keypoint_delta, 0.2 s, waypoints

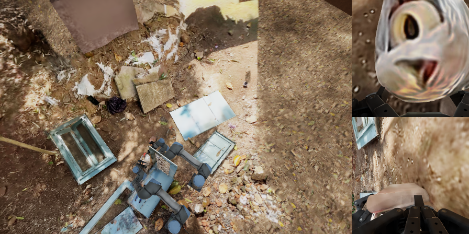R -404 2484 561, -70 53 -47, 44 85 30, 0. L -460 2500 410, 10 93 36, 96 0 -28, 87. Camera 2518, 0 91 41, 100 0 0

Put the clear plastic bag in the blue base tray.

R500495499499498499499498499 L501494500506498501498499504
